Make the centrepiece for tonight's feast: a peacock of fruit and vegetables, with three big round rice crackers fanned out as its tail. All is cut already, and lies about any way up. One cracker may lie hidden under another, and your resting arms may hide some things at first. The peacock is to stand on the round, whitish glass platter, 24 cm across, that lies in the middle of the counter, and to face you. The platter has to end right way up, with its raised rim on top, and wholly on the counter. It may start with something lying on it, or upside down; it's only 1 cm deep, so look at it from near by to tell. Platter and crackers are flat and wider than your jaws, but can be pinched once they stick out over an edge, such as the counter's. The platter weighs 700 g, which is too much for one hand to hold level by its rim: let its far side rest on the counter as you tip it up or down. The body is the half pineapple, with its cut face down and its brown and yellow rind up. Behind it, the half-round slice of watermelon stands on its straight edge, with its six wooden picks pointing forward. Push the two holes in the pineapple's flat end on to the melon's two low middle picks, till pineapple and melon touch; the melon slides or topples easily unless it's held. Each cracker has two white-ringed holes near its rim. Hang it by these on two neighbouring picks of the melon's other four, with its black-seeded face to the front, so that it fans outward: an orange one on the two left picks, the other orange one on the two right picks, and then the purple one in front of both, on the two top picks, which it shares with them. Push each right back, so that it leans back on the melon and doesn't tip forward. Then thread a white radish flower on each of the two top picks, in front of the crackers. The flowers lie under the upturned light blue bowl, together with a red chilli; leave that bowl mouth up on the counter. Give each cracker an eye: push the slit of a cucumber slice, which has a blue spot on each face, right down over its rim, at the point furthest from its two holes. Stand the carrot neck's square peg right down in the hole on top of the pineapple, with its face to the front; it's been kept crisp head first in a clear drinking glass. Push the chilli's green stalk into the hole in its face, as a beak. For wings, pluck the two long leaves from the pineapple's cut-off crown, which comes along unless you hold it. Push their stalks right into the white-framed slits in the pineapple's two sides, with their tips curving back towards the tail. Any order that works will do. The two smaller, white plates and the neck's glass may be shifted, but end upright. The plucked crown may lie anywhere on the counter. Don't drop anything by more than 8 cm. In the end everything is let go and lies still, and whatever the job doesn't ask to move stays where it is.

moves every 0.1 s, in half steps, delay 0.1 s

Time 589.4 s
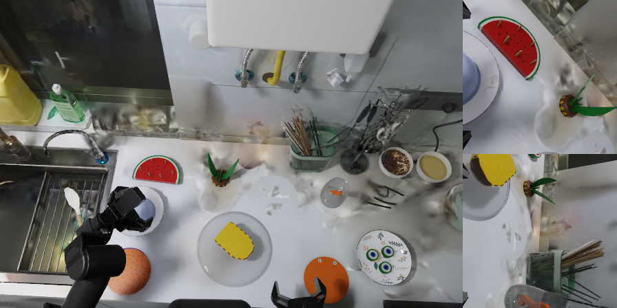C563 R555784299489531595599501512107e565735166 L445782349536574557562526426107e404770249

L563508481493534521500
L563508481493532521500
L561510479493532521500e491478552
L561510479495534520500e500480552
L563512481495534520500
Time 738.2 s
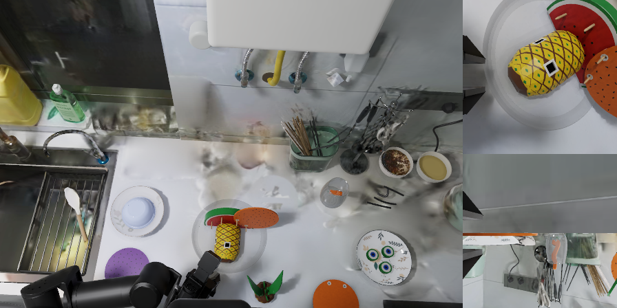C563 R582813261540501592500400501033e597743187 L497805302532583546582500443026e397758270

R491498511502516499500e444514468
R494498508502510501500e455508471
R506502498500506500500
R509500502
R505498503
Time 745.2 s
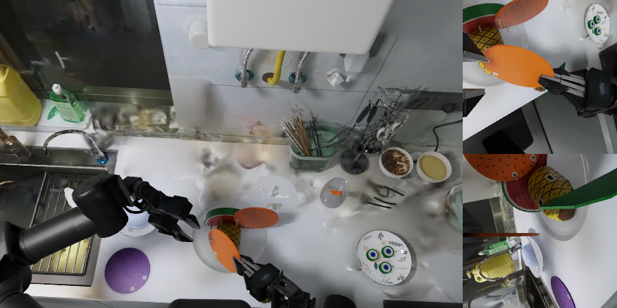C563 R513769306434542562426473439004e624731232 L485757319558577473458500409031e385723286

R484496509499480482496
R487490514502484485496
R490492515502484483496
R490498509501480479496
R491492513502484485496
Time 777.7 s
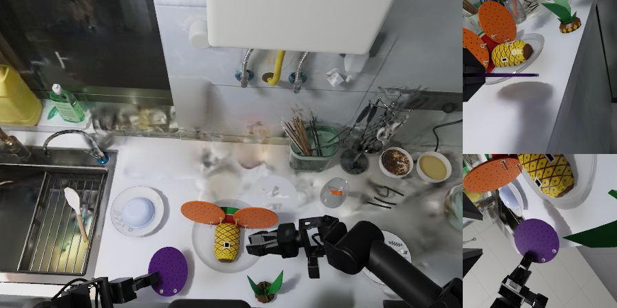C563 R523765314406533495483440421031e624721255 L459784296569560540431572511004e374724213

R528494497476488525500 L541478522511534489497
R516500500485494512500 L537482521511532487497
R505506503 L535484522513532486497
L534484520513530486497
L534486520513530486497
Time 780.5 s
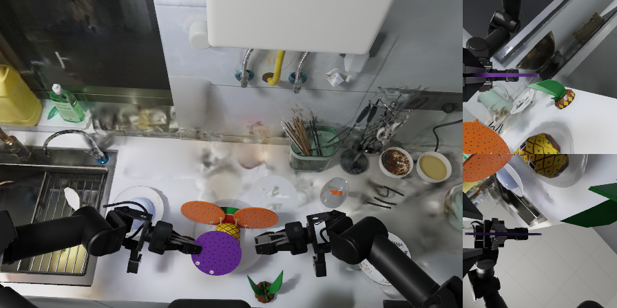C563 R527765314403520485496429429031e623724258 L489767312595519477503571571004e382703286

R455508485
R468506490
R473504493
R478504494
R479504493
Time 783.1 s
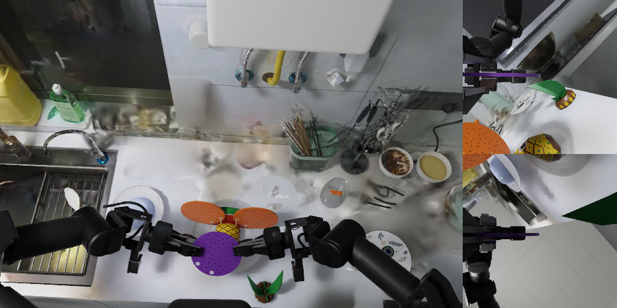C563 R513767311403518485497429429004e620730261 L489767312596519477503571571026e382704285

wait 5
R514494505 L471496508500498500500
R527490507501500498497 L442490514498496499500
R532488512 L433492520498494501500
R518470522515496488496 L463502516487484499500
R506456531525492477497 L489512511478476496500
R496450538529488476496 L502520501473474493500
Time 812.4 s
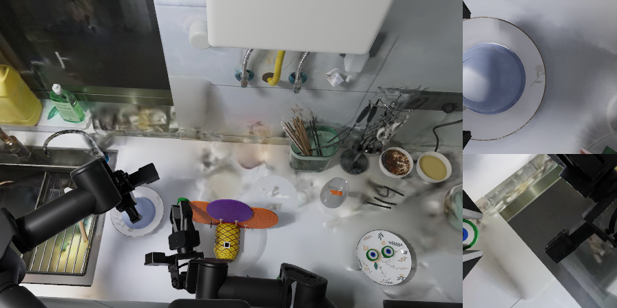C563 R472777347483490598566425503035e561767276 L434796352513599506546500411107e386715289

R507508496
R510510497
R514514496
R513512494
R507506496
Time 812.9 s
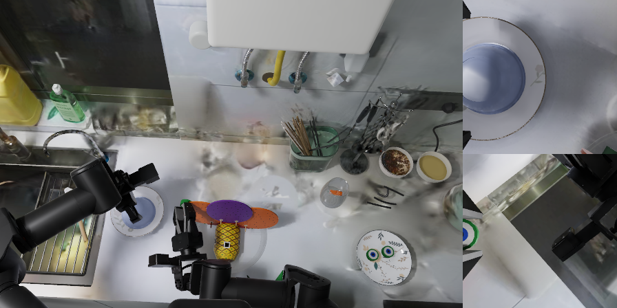C563 R475778346483489598566425503035e563767275 L434796352513599506546500411107e386715289

hold
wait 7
R500502500499500498514
R500502500499500498508
R500502500500500500506
R498496501
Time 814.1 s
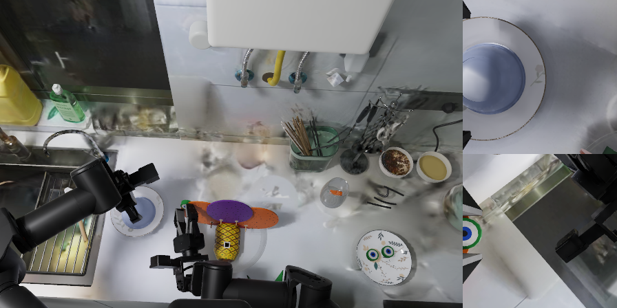C563 R475780345483490598565424504042e564767275 L434796352513599506546500411107e386715289

R499496502
R499496502
R498494501
R498494501
R498494501
R496494501
R496494501
R496494501
R496494501
R496494501
R498494501
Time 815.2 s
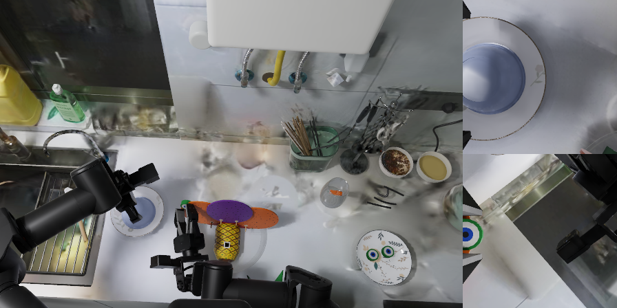C563 R475780346483490598565424504042e564767274 L434796352513599506546500411107e386715289

R498496501
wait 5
R497492472 L505520497
R494490448 L511538493
R491496444 L511542489
R494500471 L509538494
R497500490 L506534498
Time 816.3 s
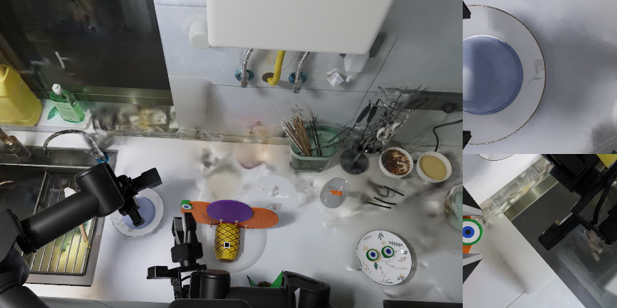C563 R474778338483489598566425503042e564769272 L436802351512599507546500411107e387718290

Re498508486 L504530499
Re500508484 L502518499
R501504498 L499516498
L502518499
L502518499
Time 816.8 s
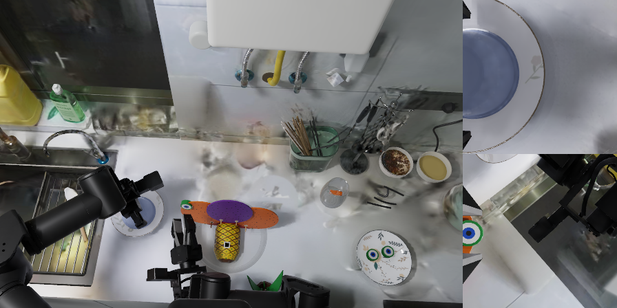C563 R474778337483489598566425503042e563770270 L436807351513599507546500411107e388720290

L502516499
L500516500
L499516498
L500514500
L500510500
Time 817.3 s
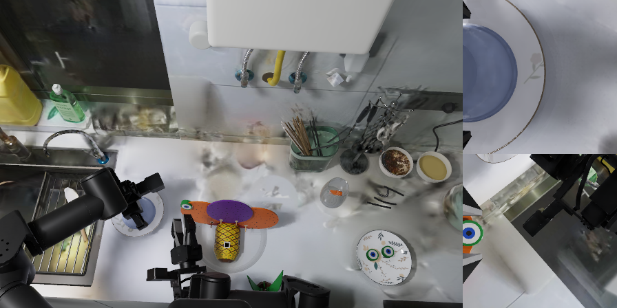C563 R474778337483490598566425503042e563770270 L436811351513599507546500411107e388722290

L502506499501500502460
L500504500501500502460
L501502498498500501460
L501502498500500500460
L502502499500500500460
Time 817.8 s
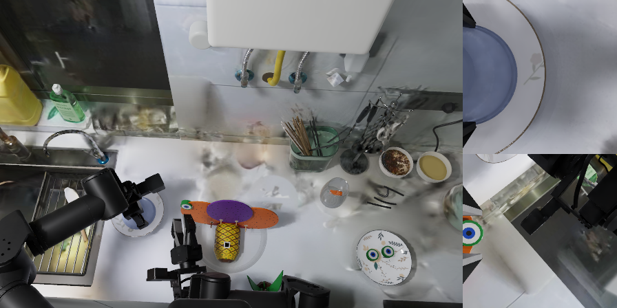C563 R474778337483490598566425503042e563770270 L436812351512599507546501411095e389722290

L501502498500500500460
hold
hold
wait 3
R520476490498484499500 L501456498
R541450483495470497500 L501410498
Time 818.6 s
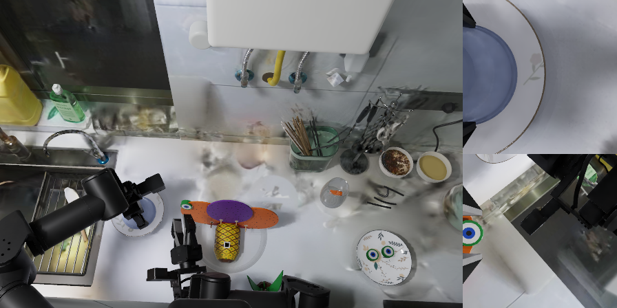C563 R474777336481491598566425506042e566769270 L436811350512599506546500411095e388722290

R555438481498466494500 L530402488498500486490
R552438478499464496500 L555420465495498474490
R547454481497468497500 L556450454495498472490
R542468487497474497500 L551466459495500474490
R538476486497476497500 L547476458494500477490
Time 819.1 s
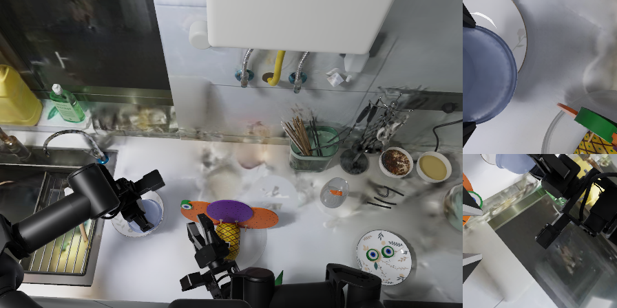C563 R486765331452496588558424528042e594754274 L447793342528596501546488412095e384717286

R541482485497476497495 L547474460495498474490
R545486484497472497495 L547472460493498473490
R537492490499480496500 L533478470494500479490
R541498491499478496500 L534476472496500476490
R544500480495468497500 L540470464492498469490
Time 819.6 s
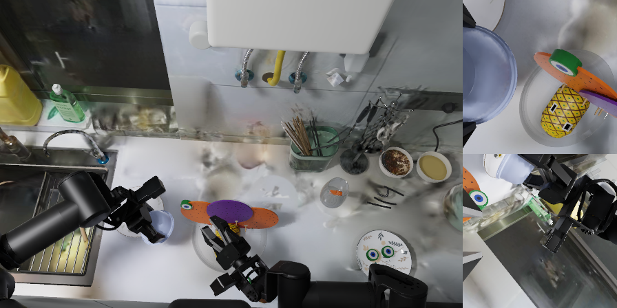C563 R494761327433499574549424543039e612737269 L458787331549587495542472414095e379718280

R561506488496468493500 L541468462489498466490
R557504487497468495500 L542468464491498465490
R553504490497470495500 L547470467491498465490
R549504491497470495500 L553472467489498466490
R533502499497482497500 L532486481493500481490
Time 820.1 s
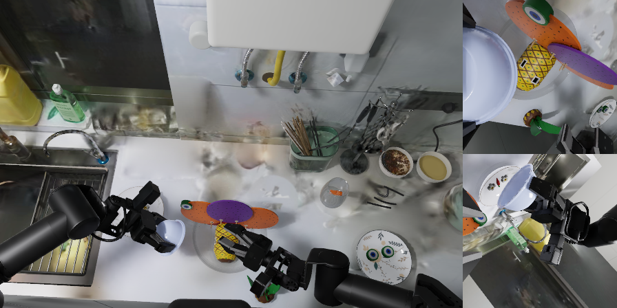C563 R506761321413504549529425560039e623724259 L471778322574566489531452418095e375719273

R528504503497484497500 L534488480495500481490
R527500491497474497500 L553480475493498473490
R527500501499482496500 L541488476492500479490
R522500504499480498500 L543492476494500479490e505530495
R518500497495472497500 L559486474492498469490e509538494
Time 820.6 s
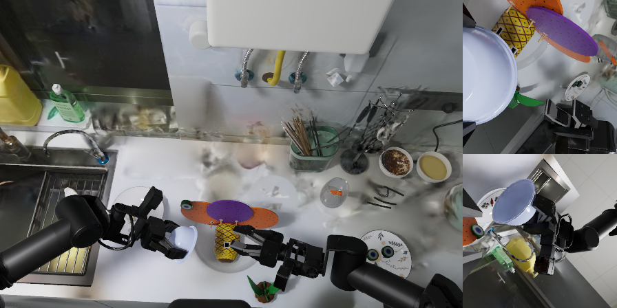C563 R512761318405508529514427566039e624721258 L482774316586549486521442421095e375722271

R514500507497482497500 L542492478492500477490
R510498506499484498500 L535498482493500481490
R506498500498478499500e487516520 L541496485494498479490
R507498504498480499500e487516522 L540500481492500479490
R503500505500490500500 L522500490495500489490
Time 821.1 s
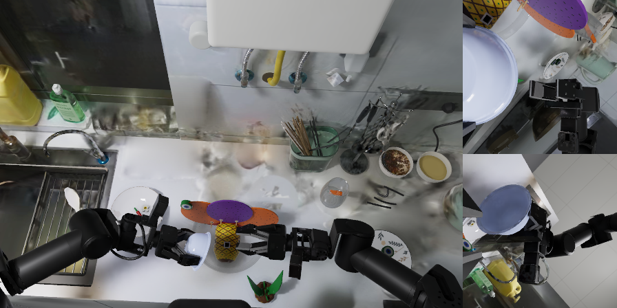C563 R514761317401511508498429570039e621723263 L493772311595529485508434425095e377729271

R503502503500492500500 L517502493495500491490
R502500501498490499500 L521498494497500488490
R503500503498490499500 L521502492497500488490
R502500501500492500500 L515502494497500490490
R502502501500494500500 L514502496498500494490
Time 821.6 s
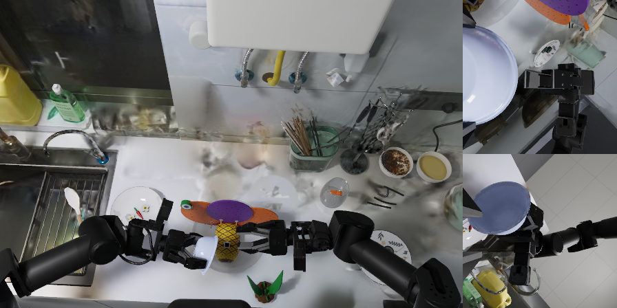C563 R515761317401511499491430570039e619725267 L498771309597518484501431428095e379733271

R502502501498494499500 L512502497498500494490
R502500501498494499500 L512500497498498494490
L512502497498498494490
R502500501500496500500 L512500497
L506502498
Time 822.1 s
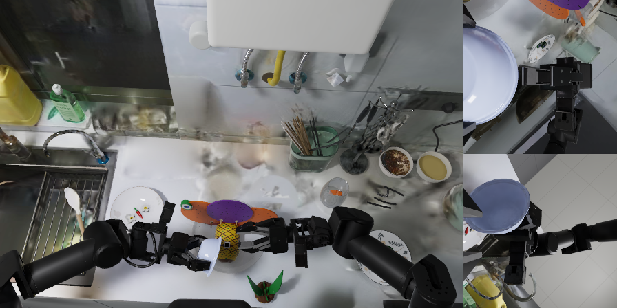C563 R515761317401512493487430571039e617725269 L501771307598513484498430429095e380736271

hold
hold
hold
R477504498
R457506495
R454504492
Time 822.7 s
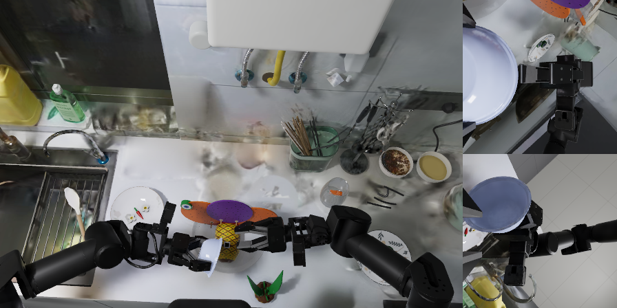C563 R512762317401512493487430570039e616726271 L502771307598513484498430429095e381736272

R467502494
R474502497
R476500496
R479500498
R483500498
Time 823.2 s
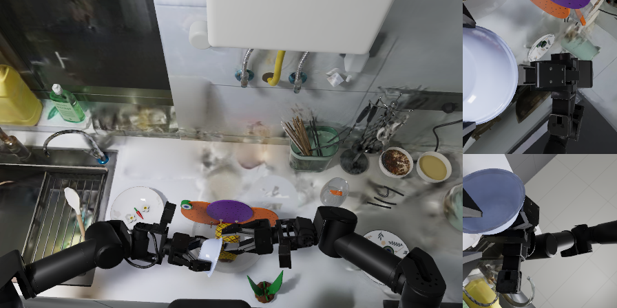C563 R504763316401512493486430571039e614727273 L502772307598513484498430429095e381736272

R485500498
R485500498
R485500498
R487500497
R493500498500498500461
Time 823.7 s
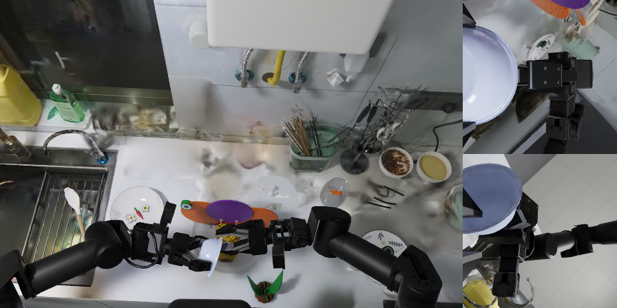C563 R501763316401512493486430571039e613728275 L502772307598513484498430429095e381736272

R498498501500498500461
R499498502500500500474
R499496504501502502493
R499496504
R499496504
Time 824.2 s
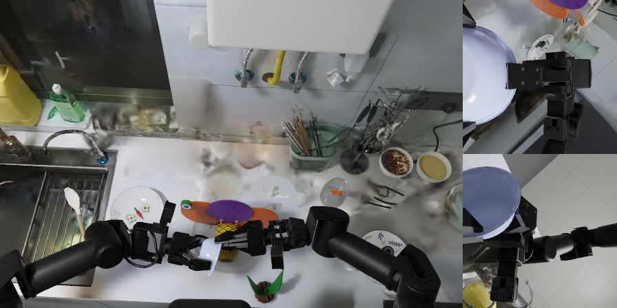C563 R500764315401513491485430570004e613729275 L502771308598512484498430429094e381736272

R499494504
R499494504
R499494504
R499494504
R499494504
R499494504
R499494504
R499496504
R499496504
R499496504
R499496504
R499496504
R499496502
R499496502
R501496504
R501496504 L501500498499502498514
R499496502 L501500498499502498513
L499502498500500500511
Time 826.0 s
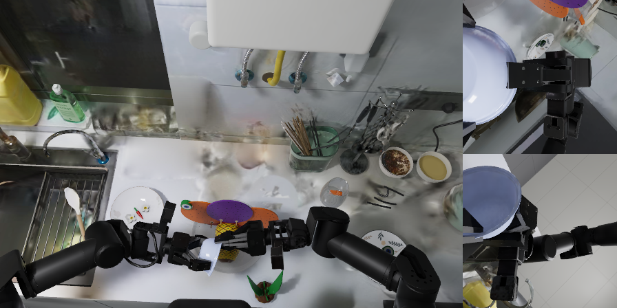C563 R500763316401511492487430571003e613729275 L502771307598512483497430429099e381736272

R500508494 L499500504
R500508494 L499498504
R502508493 L499496504
R502508493 L499496504
R502508493 L499496504
R502508493 L499496504
R502508493 L499496504
R502508493 L499498504
R501506496 L499498502
